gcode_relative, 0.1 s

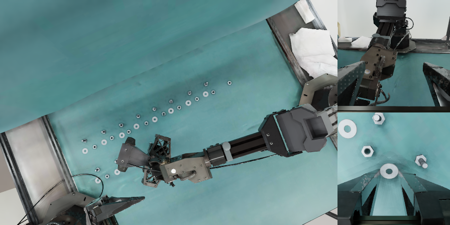R 98 154 22, 19 20 -96, 75 -66 1, 19. L 8 183 307, 3 -100 3, -100 -3 1, 62. Camera 136 75 760, 10 -5 -99, -42 -91 0

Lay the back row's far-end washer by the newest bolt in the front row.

T1 G91 G1 X-0.1 Y0.6 Z0.2 A0.0 B0.0 C0.0 S0.0
